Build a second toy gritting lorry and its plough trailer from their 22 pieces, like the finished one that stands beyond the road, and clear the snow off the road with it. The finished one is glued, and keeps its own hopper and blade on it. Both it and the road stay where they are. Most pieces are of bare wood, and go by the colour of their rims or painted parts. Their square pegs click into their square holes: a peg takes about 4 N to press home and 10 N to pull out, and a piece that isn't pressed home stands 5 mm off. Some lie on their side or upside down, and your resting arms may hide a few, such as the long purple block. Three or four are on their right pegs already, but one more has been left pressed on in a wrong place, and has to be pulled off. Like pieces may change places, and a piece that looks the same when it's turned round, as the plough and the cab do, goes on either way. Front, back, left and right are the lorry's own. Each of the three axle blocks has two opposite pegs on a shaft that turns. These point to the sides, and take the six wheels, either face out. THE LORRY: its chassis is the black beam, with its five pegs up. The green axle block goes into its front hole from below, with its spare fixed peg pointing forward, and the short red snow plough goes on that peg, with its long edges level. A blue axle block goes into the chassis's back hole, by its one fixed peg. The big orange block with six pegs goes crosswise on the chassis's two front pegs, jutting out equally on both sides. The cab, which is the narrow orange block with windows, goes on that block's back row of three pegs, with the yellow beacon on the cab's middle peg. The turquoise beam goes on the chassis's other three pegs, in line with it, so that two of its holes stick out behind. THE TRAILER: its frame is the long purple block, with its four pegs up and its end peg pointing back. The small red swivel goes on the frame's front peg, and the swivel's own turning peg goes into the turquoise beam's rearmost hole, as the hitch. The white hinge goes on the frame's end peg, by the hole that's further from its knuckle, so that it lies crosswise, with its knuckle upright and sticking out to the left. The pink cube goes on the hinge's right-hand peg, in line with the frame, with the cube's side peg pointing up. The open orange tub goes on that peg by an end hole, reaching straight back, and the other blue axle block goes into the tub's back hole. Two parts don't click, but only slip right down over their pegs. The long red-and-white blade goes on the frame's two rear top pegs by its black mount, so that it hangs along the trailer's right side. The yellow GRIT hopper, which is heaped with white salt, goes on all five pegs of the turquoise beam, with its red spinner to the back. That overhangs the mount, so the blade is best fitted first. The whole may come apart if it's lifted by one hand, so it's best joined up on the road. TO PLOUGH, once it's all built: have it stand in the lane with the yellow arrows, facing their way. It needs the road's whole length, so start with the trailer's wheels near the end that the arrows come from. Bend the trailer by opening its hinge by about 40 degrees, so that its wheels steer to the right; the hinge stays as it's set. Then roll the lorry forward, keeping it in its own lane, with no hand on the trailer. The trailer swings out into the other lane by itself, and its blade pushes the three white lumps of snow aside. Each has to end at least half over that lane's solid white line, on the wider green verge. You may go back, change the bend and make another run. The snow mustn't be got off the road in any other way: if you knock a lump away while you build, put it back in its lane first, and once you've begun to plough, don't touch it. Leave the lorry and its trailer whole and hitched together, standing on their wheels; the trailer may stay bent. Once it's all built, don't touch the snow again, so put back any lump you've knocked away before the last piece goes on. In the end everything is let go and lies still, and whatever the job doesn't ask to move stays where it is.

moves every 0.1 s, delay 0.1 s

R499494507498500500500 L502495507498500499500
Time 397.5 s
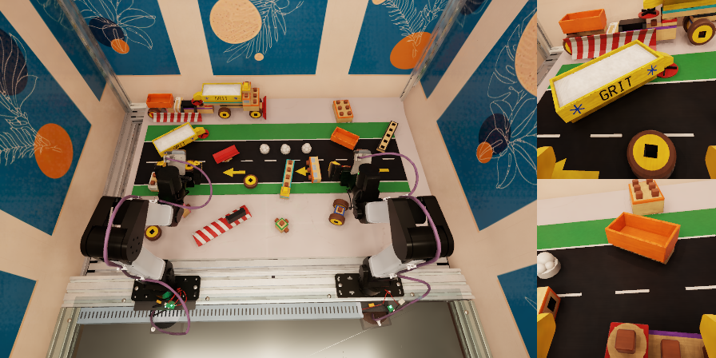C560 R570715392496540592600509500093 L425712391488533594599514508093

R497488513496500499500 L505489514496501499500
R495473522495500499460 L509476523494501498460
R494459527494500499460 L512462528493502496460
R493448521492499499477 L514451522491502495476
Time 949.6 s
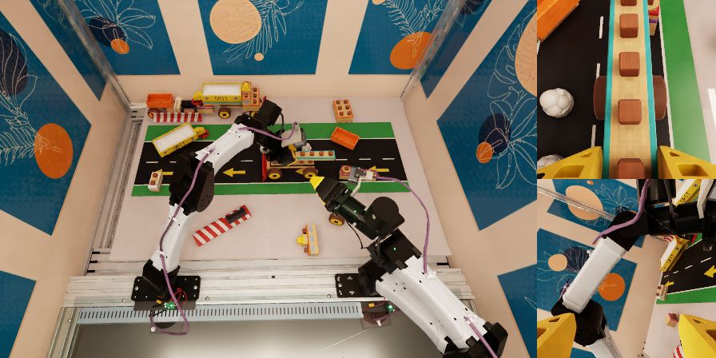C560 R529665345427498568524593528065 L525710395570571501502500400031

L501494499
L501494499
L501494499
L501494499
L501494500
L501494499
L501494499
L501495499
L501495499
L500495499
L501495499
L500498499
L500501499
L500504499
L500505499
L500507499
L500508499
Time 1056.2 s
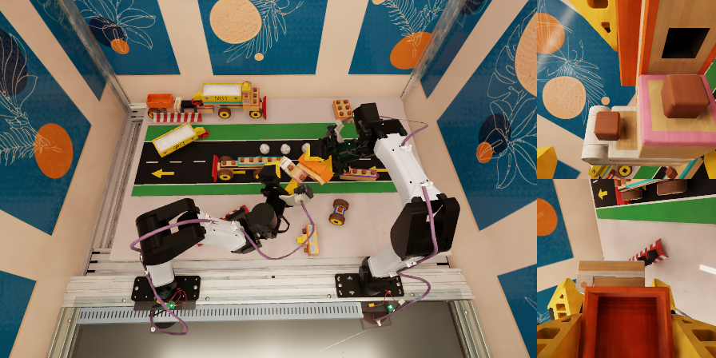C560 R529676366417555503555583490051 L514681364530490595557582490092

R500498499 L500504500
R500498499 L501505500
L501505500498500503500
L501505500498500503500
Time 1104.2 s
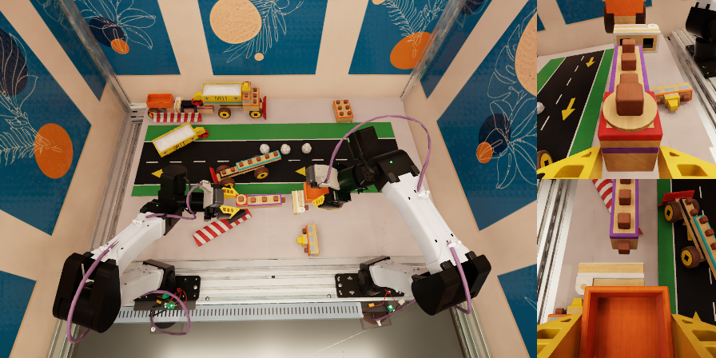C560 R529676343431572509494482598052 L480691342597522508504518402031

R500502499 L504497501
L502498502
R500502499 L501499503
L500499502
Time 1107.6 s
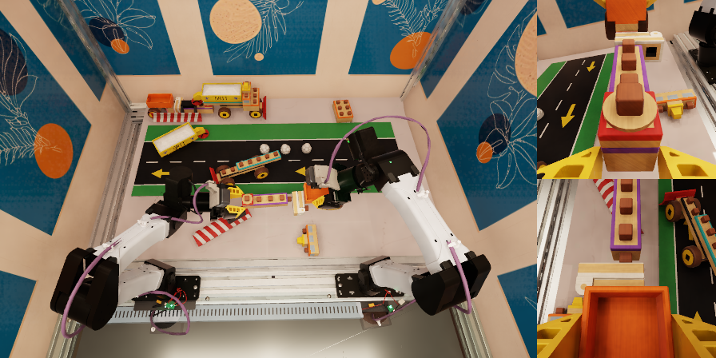C560 R530677343431572509494482598052 L484690342597521509505519402031

hold
L500501501
L501502501
hold
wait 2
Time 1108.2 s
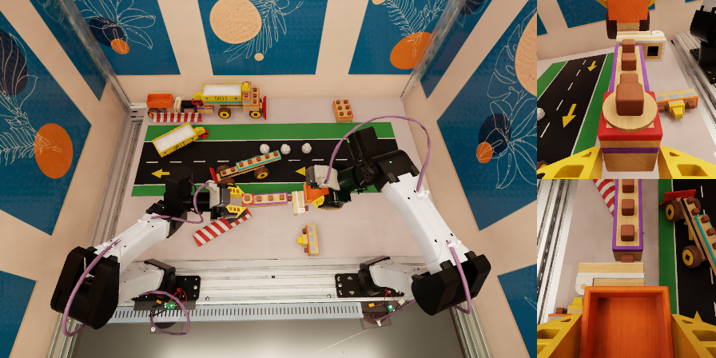C560 R530677343431572509494482598052 L485691342597521509505519402031

hold
hold
L502500499
L503500499500499500490
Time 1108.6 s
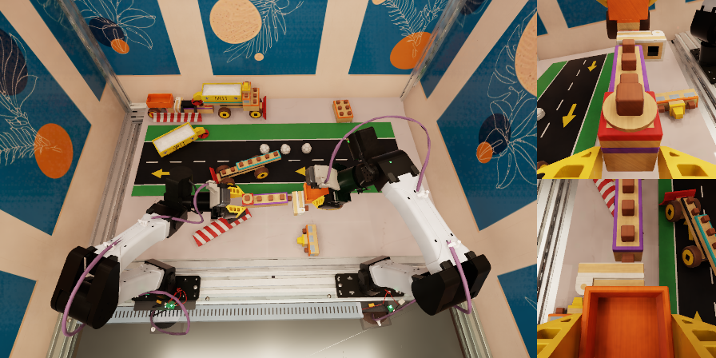C560 R530677343431572509494482598052 L485691342597521509505519402031

L503499499
L503499500
L503497501
L504497501
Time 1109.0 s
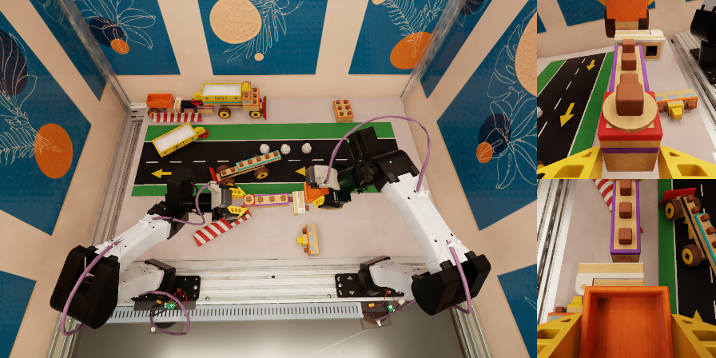C560 R530677343432573510494482598052 L486691342597522510506518402031

R499499499 L503496501
R498498499 L502496501
R498498498 L502496501
R498498498 L502496500
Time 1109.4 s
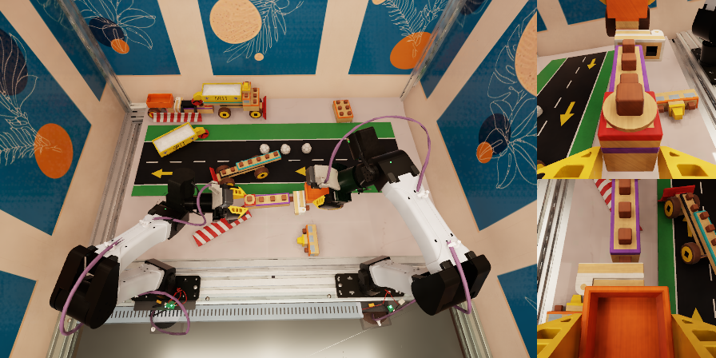C560 R530677343432573510495482598052 L486692342597522510507517402031

R498498498 L502496500
R498498498 L501496500
R498498498 L501496500
R498498498 L501496500
R498498498 L501496500
R498498498 L501496500
R498498498 L501496501
R498498499 L501496500
R498498499 L501496501
R498498499 L501496500
R498498499 L501496500
R498498499 L501496500
R498498499 L501496501
R498498499 L501496501
R498498499 L501496500
R498498499 L501496500
R498498499 L501496501
R498499499 L501496500
R499499499 L501496501
R499499499 L501496501
R498498499 L501496500
R498499499 L501494505503501498490
R498499499 L502492510504501496490
R499499499 L501490511505501496490
R498498498 L501487510505500497490
R497498498 L501485500504503496490
R497498498 L502485492504505496490
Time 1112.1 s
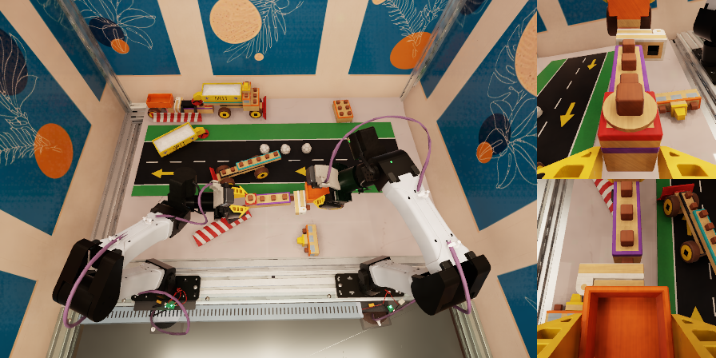C560 R530677343433573510495482598052 L487692343597521510506517402031

R497498498 L502490489502505496490
R497498498 L502496487501505497490
R497498498 L501501490500504498490
R498498499 L501506495499502499490
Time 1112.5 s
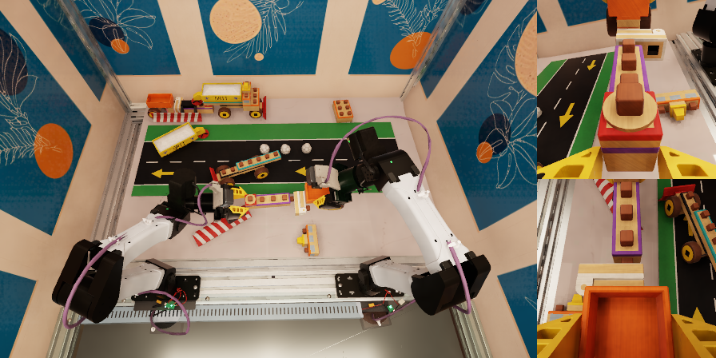C560 R530677343432573509495483598052 L487693342597521510506518402031

R498498501 L500505502499501500490
R498498501 L499504508499499501490
R497498501 L499499510500499501490
R497498501 L498494512501498500490
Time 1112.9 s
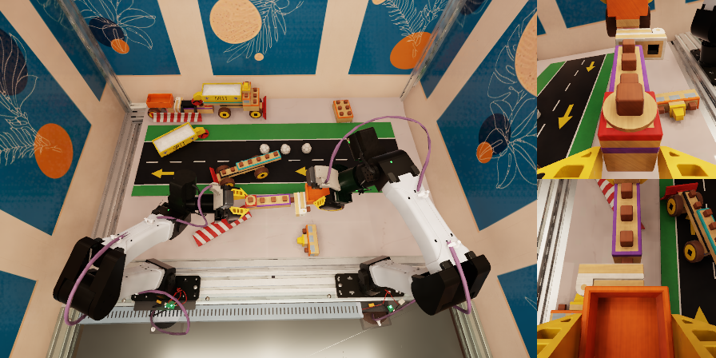C560 R531677342433573509495483598052 L487694342598520509505518402031

R497497502 L499489508502499500490
R497497502 L500484506503500499490
R497497502 L500485502503501499490
R497497502 L501485498502502498490
R497497502 L501488496502502499490
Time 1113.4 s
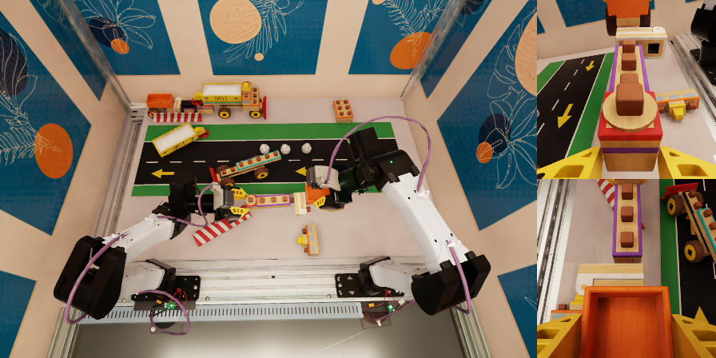C560 R531677342433573509495483598052 L487694342598520509505518402031

R497498502 L500491496501502499490
R497498502 L500494498
R497498502 L500497500500501500490
R497498502 L500497502
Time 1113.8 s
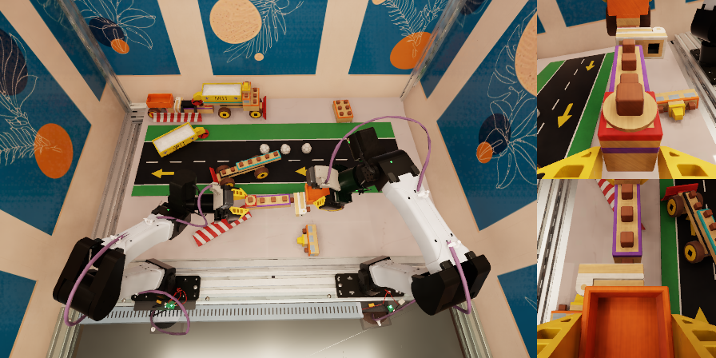C560 R530677342432573509495483598052 L487694342598520509506517402031

R497498502 L499497505501500500490
R497498502 L499495506
R498498502 L499493506
R498498502 L500492504
R498498502 L500492502
R498498502 L502492502
R498498502 L503492503
R498498502 L503492503
R498498502 L503492503
R498498502 L503492503
R498498502 L503492503
R498498502 L503492503
R498498502 L503492503
R498498502 L503492503
R498498502 L503492503
R498498502 L494495502
R498498502 L488497501
R498498502 L483499499
L482502497
R502502501 L483505495
R505504501500502496490 L487507493497502501490
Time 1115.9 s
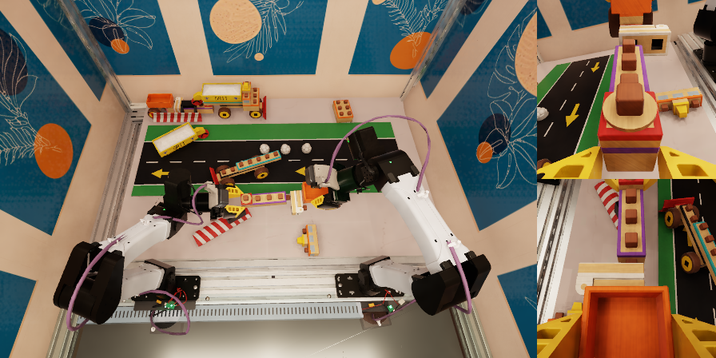C560 R528675342428569507492482598052 L483693344598519512508521402031

R508506503500504494490 L488506491496503501490
R510507505501505493490 L488505490496503500490
R511508506501505493490 L487503490497503500490
R511508506501505493490 L489502490497503500490
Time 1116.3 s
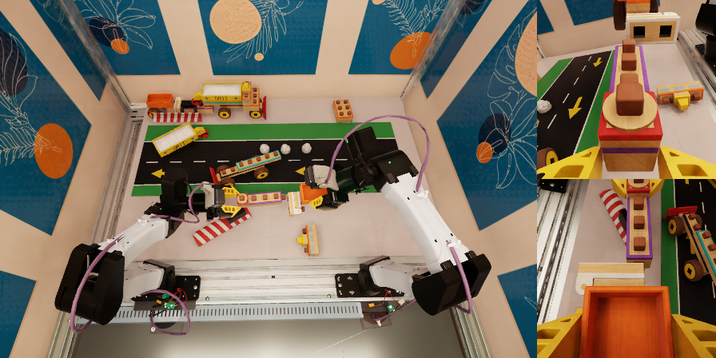C560 R527675341427568506491482598052 L480694344597520512508520402031

R511508506501505493490 L491502489497504500490
R511508506501505493490 L491502489497504499490
R511508506501505492490 L493500491497503499490
R511508506501505493490 L495499491497503499490
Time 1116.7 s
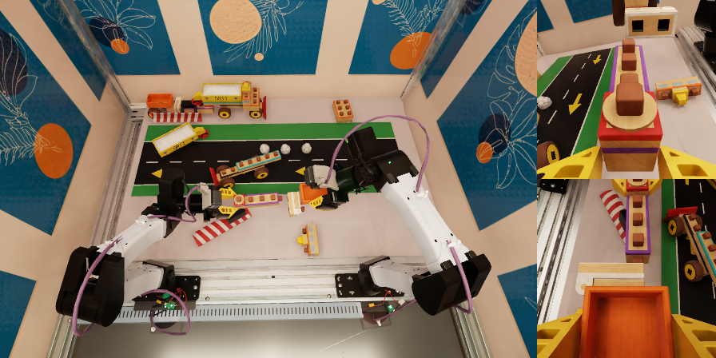C560 R527675341427568506491482598052 L478695344597521512508520402031

R511508506501505493490 L496499491497503499490
R511508506501505493490 L496499491497503499490
R511508506501505493490 L497498492497503499490
R511508506501505493490 L497498492497503499490
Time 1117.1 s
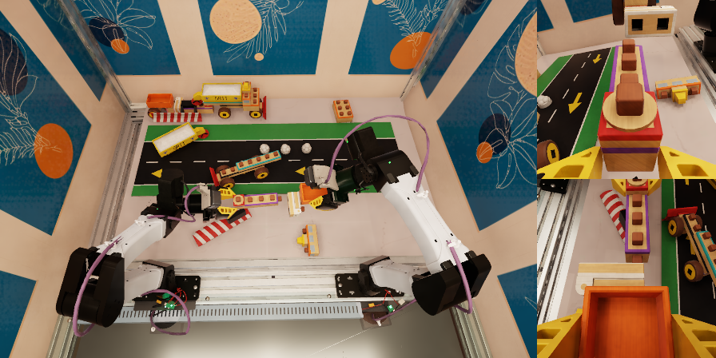C560 R527675341427568506491482598052 L478695344597521512508520402031

R510508506501505493490 L497498492497503498490
R510507505501504493490 L497498492498503498490
R508506504500504494490 L497498492498503498490
R507505503500503495490 L497498493498503499490
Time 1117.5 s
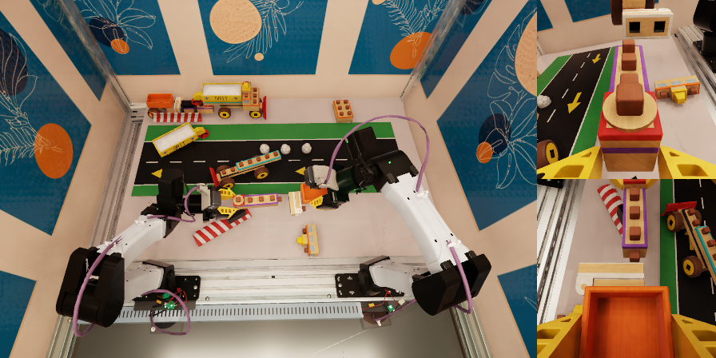C560 R528675342429570507492481598052 L478695343597521512508520402031

R507505502500503496490 L497498493498503499490
R506504502500503496490 L497498493498503499490
R506504502500503496490 L497498493497503498490
R506504502500503496490 L497498493497503498490
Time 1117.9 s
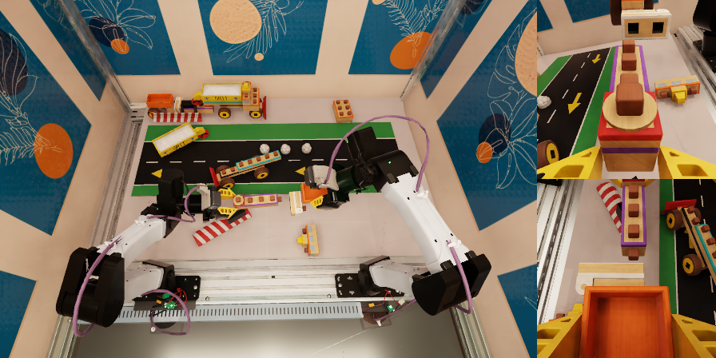C560 R528676342429570508492481598052 L478695343597521511507520402031

R506504502500503496490 L497498494497502499490
R506504502500503496490 L497498494497502499490
R505503501499502497490 L497498494497502499490
R504503501499502498490 L497498495498502499490
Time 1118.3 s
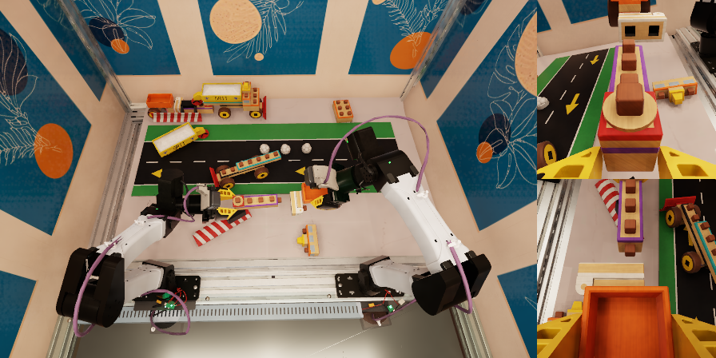C560 R528676342430571508493481598052 L478695343597520510506519402031

R504502500 L498498495
R504503500 L498498495
R504503500 L498498495
R504503500 L498498495
R504502500 L498498495
R504503500 L498498495
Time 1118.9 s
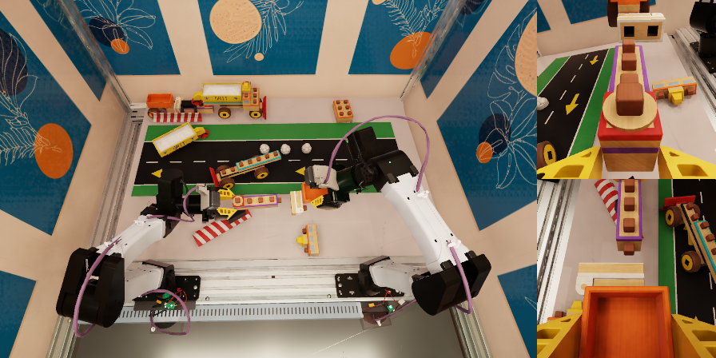C560 R528676343430571509493481598052 L477695342597520510506519402031

R504503500 L498499496
R503502499 L499499498
R503502499
R503502499
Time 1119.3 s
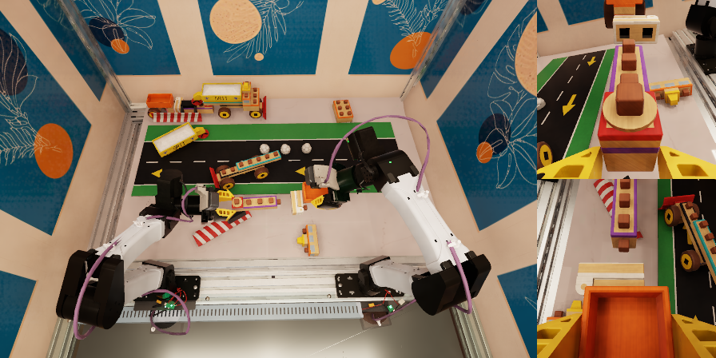C560 R529676343430571509493481598052 L477695342598520509505518402031

R503502499
R503502499 L501489500500498502490
R503503499 L504480500502497503490
R503502499 L504480501502497503490
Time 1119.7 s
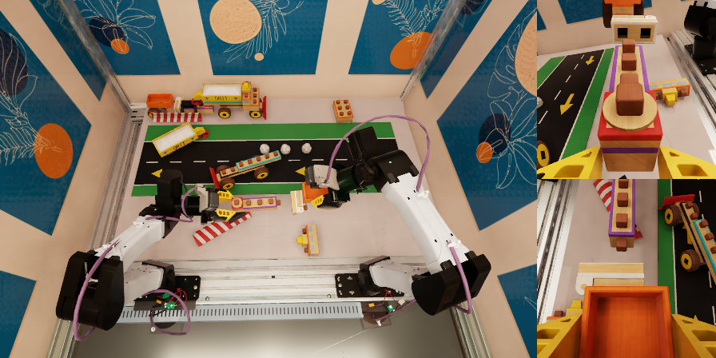C560 R529676343430571509493481598052 L477693341598520509505518402031

R502502499 L503489504501497503490
R502502499 L501501505498496503490
R502501499 L501504506497496503490
R502501499 L501502506499496503490
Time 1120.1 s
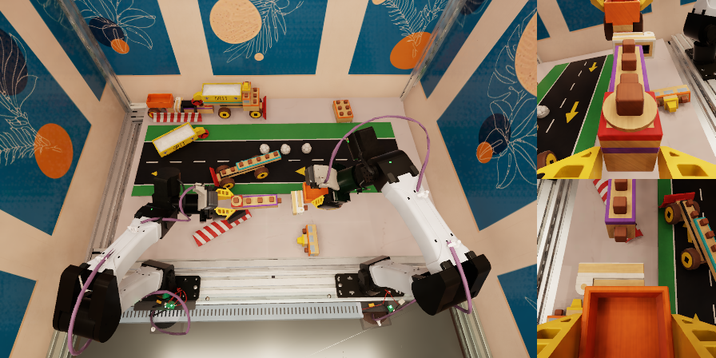C560 R529676343431571509493481598052 L477689340598520509505520402031

R501501499 L501502506499497503490
L502502506499497502490
L502501506499497502490
L502500506500497502490
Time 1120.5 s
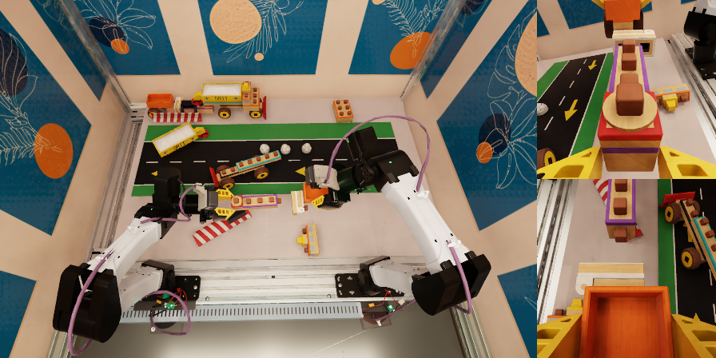C560 R529676343431572509494481598052 L477690340597520509505519402031

L502500506500497502490
L502500506500497502490
L502500506500497502490
L502500506500497502490
L501500506500497502490
L501499505
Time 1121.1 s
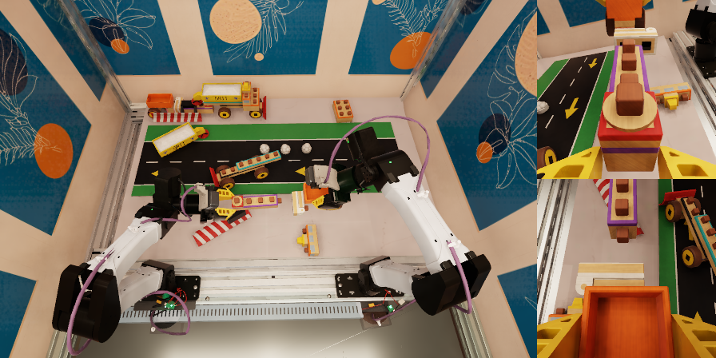C560 R529677343431572509494482598052 L478690341597522511507519402031

L501499504
L501499502
L500498502
L500498501
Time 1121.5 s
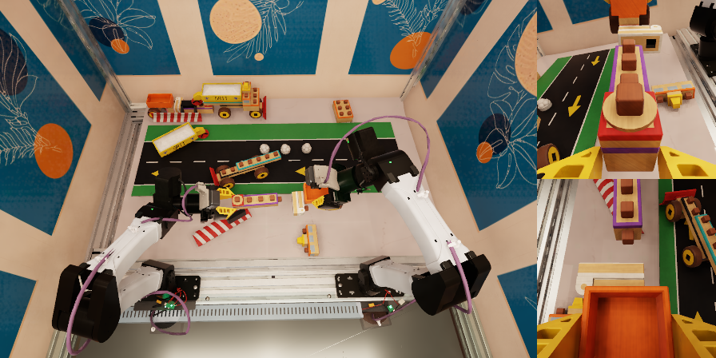C560 R529677343431572509494482598052 L478690341597523512507520402031

L500498501
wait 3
L504502501499501499490
L507505502499502498490
L507505502499502498490
L507504503
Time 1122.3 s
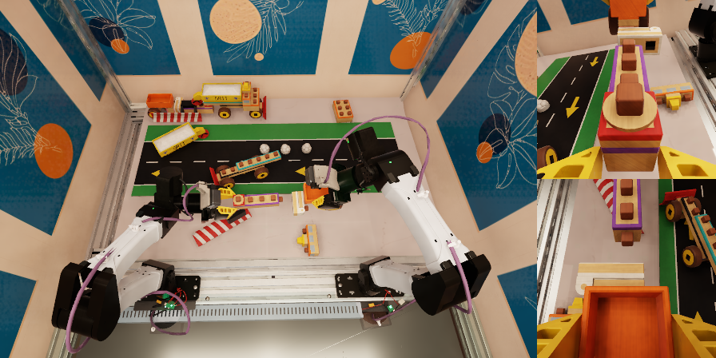C560 R529677343431572509494482598052 L479690342597522510506518402031

L508503501
L507503501
L507505502
L507506503
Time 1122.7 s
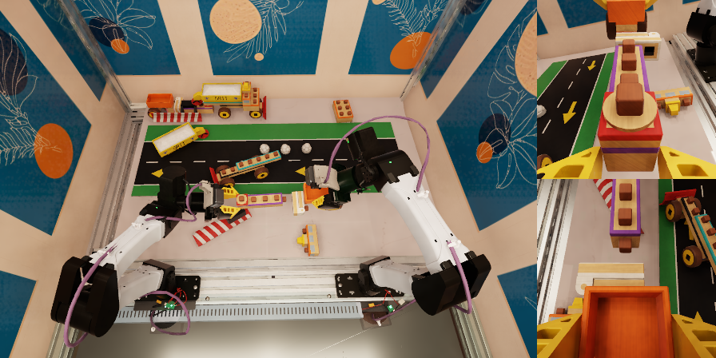C560 R529677343431572509494482598052 L481689341597521509505518402031

L507506502
L504506502
L501506502
L500507502
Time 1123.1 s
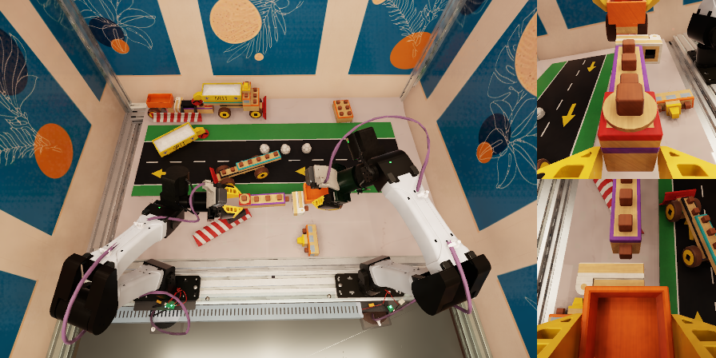C560 R529677343431572509494482598052 L483689342597521509505518402031

L500507501
L500507501
L500507501
L500507501
L500507501
L500507500
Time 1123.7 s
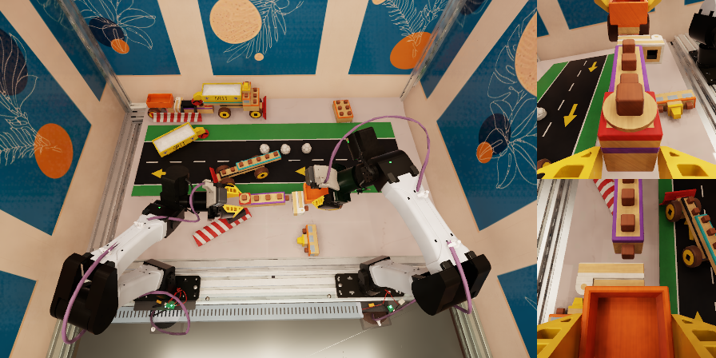C560 R529677343431572509494482598052 L483689342597521510506519402031

L500506499
L500504499
L500503499
L500504499
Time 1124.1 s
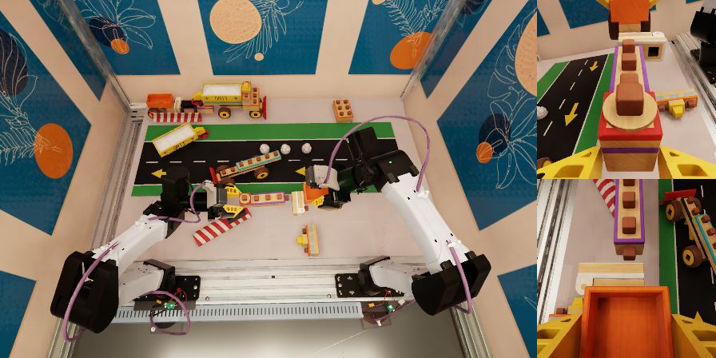C560 R529677343431572509494482598052 L483690342597521510506519402031

L500504499
L500504498
L500504498
L500504498
L500503498
L500503498
L500503498
L500503498
L500503498
L500503499
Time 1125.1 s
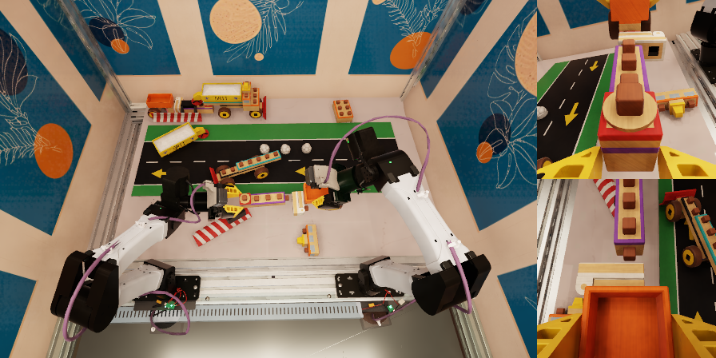C560 R529677343431572509494482598052 L483690342597521510506519402031

hold
hold
hold
L503500500
L506500500
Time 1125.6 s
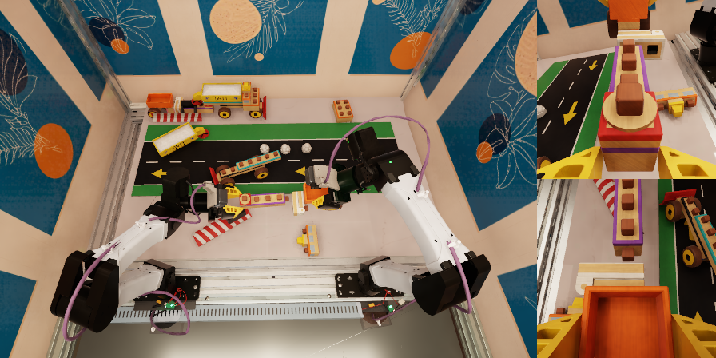C560 R529677343431572509494482598052 L483691342597521510506519402031

L506500500
L503500501
L501500502
hold
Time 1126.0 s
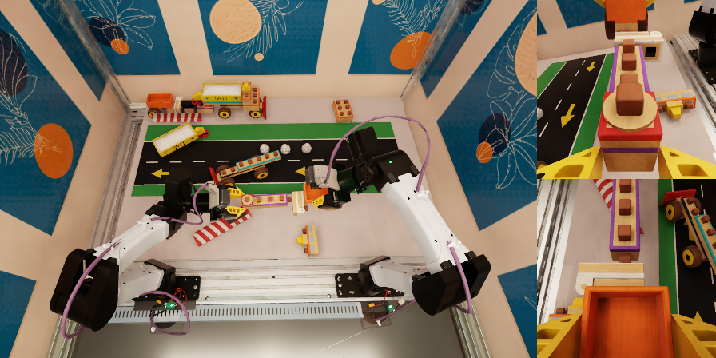C560 R529677343431572509494482598052 L484691342597521510506518402031

hold
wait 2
L500500501
hold
hold
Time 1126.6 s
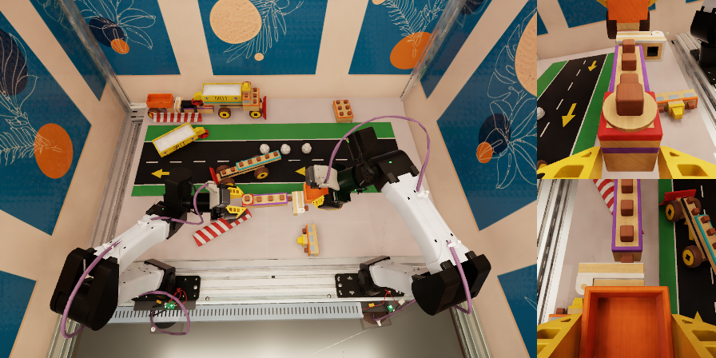C560 R529677343431572509494482598052 L484691342597521510506518402031

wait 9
L502498501
L503498501
L504498501
L505497501
L505496502
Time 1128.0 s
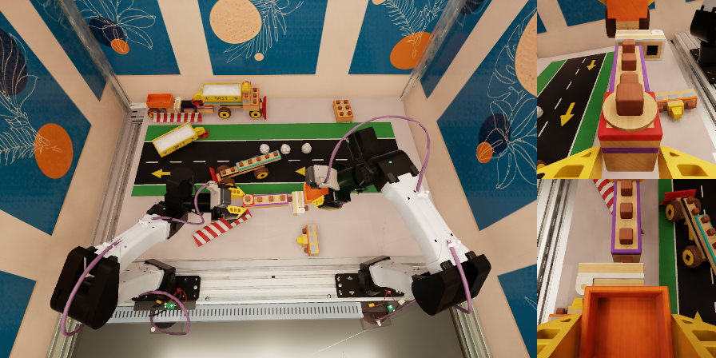C560 R529677343431572509494482598052 L485691342597521510506518402031

L505496502
L504495501
L504495501
R499499499 L503495501
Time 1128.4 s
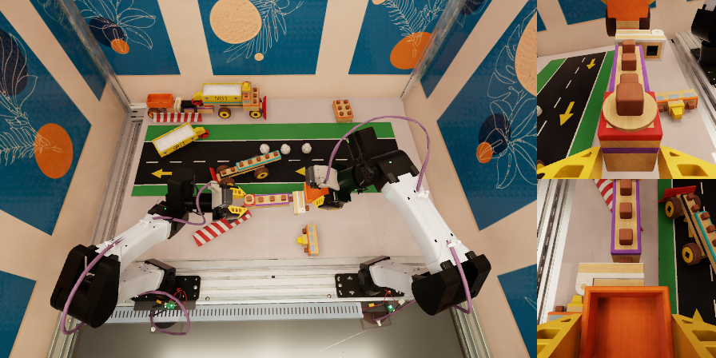C560 R530677343432573510495482598052 L486692342597522510506517402031

R499499499 L502495501
R499499499 L502495500
R498499498 L502495500
R498499498 L502495500
R498499498 L502496500
R498499499 L502495500
R498499499 L502495500
R498499499 L502495500
R498499498 L502495500
R499499499 L502495500
L501496500
R498499499 L501496500
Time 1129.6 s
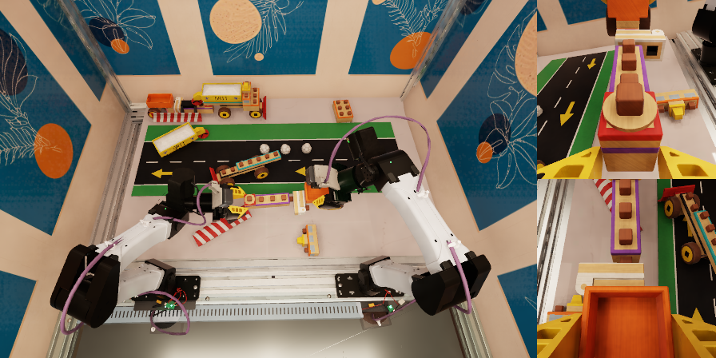C560 R530677343432573510495482598052 L486692342597522510507517402031

R498499498 L501496500
R498499498 L501496500
R498499499 L501496500
R498499499 L501496500
R498499499 L501496500
R498499499 L501496500
R498499499 L500497500
hold
